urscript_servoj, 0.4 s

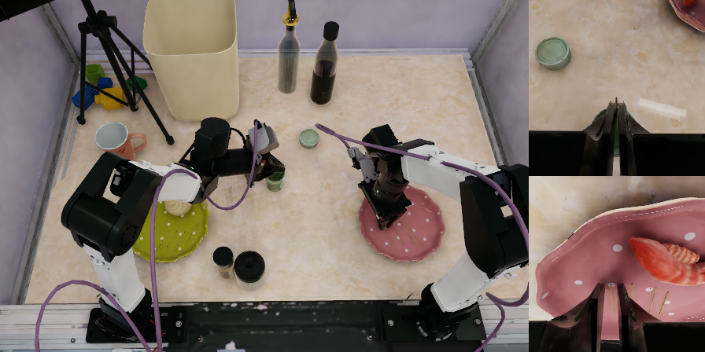R joints 18 94 51 -44 0 -3, 224 -233 21, 3 2 -100, 37 -93 0, 10. L joints -28 105 46 36 43 17, 335 2 90, 26 -92 -29, -96 -27 1, 0. Camera -159 30 953, 48 1 -88, -1 -100 -1
servoj([0.3139, 1.6383, 0.8867, -0.7650, 0.0051, -0.0603]) # right
rq_move(225) # right
servoj([-0.4943, 1.8298, 0.7963, 0.6219, 0.7590, 0.2934]) # left
rq_move(254) # left

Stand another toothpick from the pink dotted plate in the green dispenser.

rq_move(228) # right
servoj([-0.4959, 1.8273, 0.7952, 0.6117, 0.7609, 0.2932]) # left
rq_move(255) # left
